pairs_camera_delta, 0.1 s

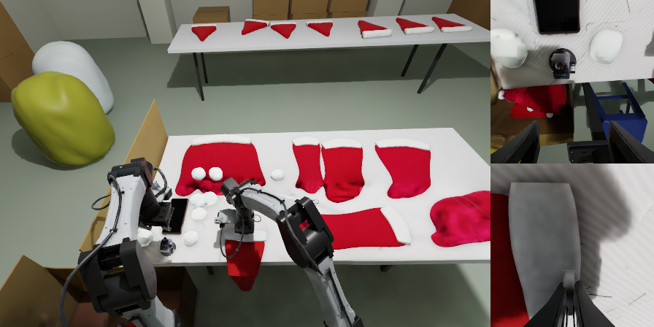R -1 248 913, 1 66 75, 5 -75 66, 9. L -269 197 761, 3 70 71, 100 2 -7, 60. Camera 852, -3 -69 -72

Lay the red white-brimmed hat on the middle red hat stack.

R: position x=+41 y=+0 z=-20 rotation rx=+3.8 ry=+5.8 rz=+2.8 grip=-9
